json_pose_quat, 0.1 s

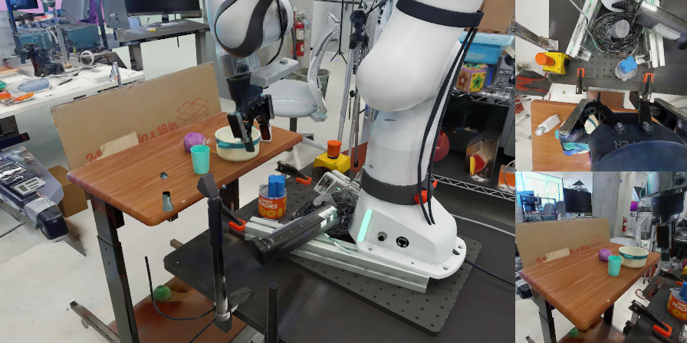R 325 18 107, -22 -9 -97, -14 99 -6, 66. Camera -257 693 509, 58 -67 -47, -75 -66 0
{"arm": {"position": [0.325, 0.018, 0.107], "rotation": [0.112, 0.068, -0.991, 0.037], "gripper": 0.066}}

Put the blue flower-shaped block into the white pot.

{"arm": {"position": [0.280, 0.040, 0.115], "rotation": [0.114, 0.003, -0.993, 0.006]}}
